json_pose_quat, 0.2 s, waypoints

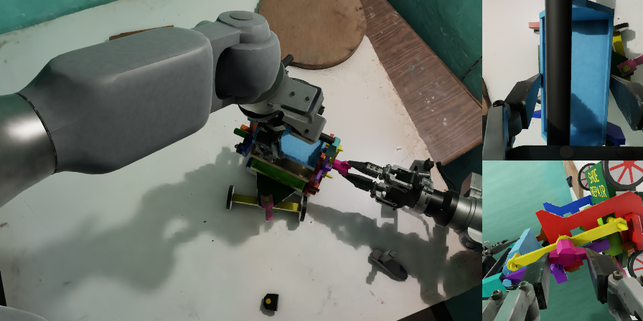R 460 -50 123, 35 94 -4, -26 5 -96, 37. L 484 73 200, 7 -31 -95, -90 39 -19, 65. Camera 183 140 922, 33 2 -94, 6 -100 0
{"right": {"position": [0.460, -0.050, 0.123], "rotation": [0.691, -0.687, 0.222, -0.031], "gripper": 0.037}, "left": {"position": [0.484, 0.073, 0.200], "rotation": [0.055, 0.532, -0.831, 0.150], "gripper": 0.065}}

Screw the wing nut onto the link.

{"right": {"position": [0.460, -0.050, 0.122], "rotation": [0.691, -0.667, 0.275, 0.028], "gripper": 0.000}, "left": {"gripper": 0.024}}
